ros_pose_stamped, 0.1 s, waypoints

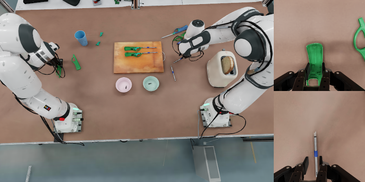R 419 -343 45, -1 0 -100, -88 -47 1, 30. L 383 643 16, 0 0 -100, 2 -100 0, 31. Camera -230 25 1098, 33 0 -94, -4 -100 -1
right_pose: {position: {x: 0.4193, y: -0.3430, z: 0.0449}, orientation: {x: 0.858, y: -0.514, z: -0.001, w: 0.003}}
right_gripper: {position: 0.0299}
left_pose: {position: {x: 0.3826, y: 0.6430, z: 0.0163}, orientation: {x: 1.000, y: 0.010, z: -0.001, w: 0.002}}
left_gripper: {position: 0.0314}

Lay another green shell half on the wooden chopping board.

right_pose: {position: {x: 0.4193, y: -0.3430, z: 0.0448}, orientation: {x: 0.857, y: -0.515, z: -0.002, w: 0.003}}
right_gripper: {position: 0.0300}
left_pose: {position: {x: 0.3805, y: 0.6239, z: 0.0767}, orientation: {x: 1.000, y: 0.004, z: 0.001, w: 0.002}}
left_gripper: {position: 0.0001}
